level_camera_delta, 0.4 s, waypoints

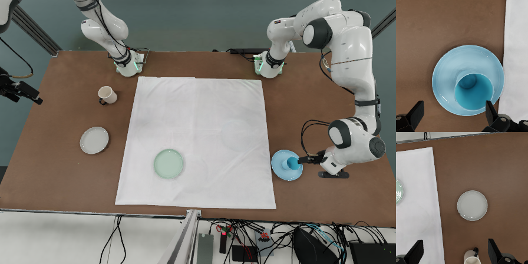R -636 538 312, -2 99 -10, -99 -1 12, 89. L 560 927 146, -13 99 1, -99 -13 1, 88. Camera 1068, -2 94 33, 100 2 0

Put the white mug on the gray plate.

R502653559517497500500 L500500500500500500501
